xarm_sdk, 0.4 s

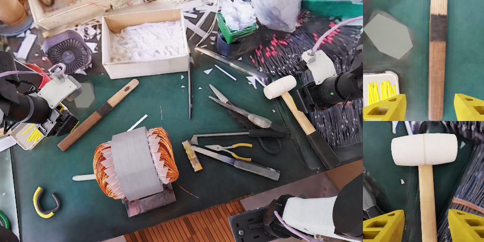R 265 -393 100, 29 7 -95, 17 -98 -2, 42. L 383 200 96, 17 -28 -94, -84 -54 0, 45. Camera 95 -18 699, 31 -9 -95, -27 -96 0
right.set_servo_cartesian([264.8, -393.4, 100.2, -178.8, -17.2, 9.7])
right.set_gripper_position(378)
left.set_servo_cartesian([383.3, 200.3, 96.1, 179.7, -19.2, -57.4])
left.set_gripper_position(403)

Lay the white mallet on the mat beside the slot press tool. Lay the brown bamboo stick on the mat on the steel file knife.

right.set_servo_cartesian([275.7, -392.7, 91.3, -179.3, -19.1, 11.1])
right.set_gripper_position(374)
left.set_servo_cartesian([387.2, 190.5, 82.6, 179.6, -20.7, -59.0])
left.set_gripper_position(398)
